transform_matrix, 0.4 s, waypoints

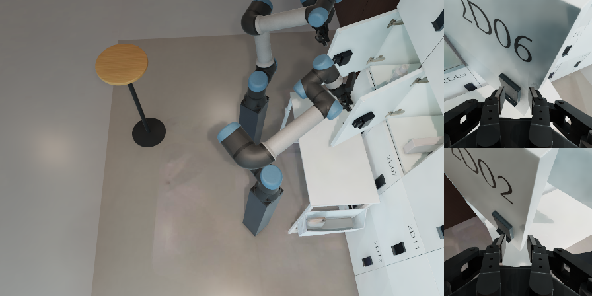R -321 -291 549, -50 26 -82, 46 89 0, 30. L -349 108 544, -60 28 -75, 42 91 1, 33. Camera 301 950 1838, -3 -45 -89, -100 7 0
right matrix: -0.731 0.461 -0.503 -0.321 0.380 0.888 0.261 -0.291 0.567 0.000 -0.824 0.549; gripper: 0.030
left matrix: -0.683 0.419 -0.598 -0.349 0.312 0.908 0.280 0.108 0.660 0.005 -0.751 0.544; gripper: 0.033

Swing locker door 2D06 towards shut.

right matrix: -0.724 0.453 -0.520 -0.348 0.368 0.891 0.265 -0.300 0.583 0.000 -0.812 0.549
left matrix: -0.670 0.425 -0.609 -0.372 0.313 0.905 0.287 0.116 0.673 0.001 -0.739 0.549
